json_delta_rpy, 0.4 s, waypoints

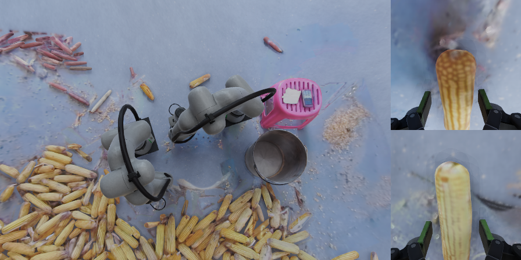R 298 -341 19, -12 0 -99, 79 61 -9, 68. L -55 -19 12, 0 0 -100, -73 -68 0, 68. Camera 307 -56 1672, -18 6 -98, 32 95 0

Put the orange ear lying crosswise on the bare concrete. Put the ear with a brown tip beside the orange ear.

{"right": {"position": {"x": -2.4, "y": 0.4, "z": -5.0}, "rotation": {"roll": -0.1, "pitch": 0.3, "yaw": 0.0}}, "left": {"position": {"x": -1.6, "y": -0.2, "z": -0.2}, "rotation": {"roll": -0.1, "pitch": 0.0, "yaw": -0.1}, "grip": 0.79}}
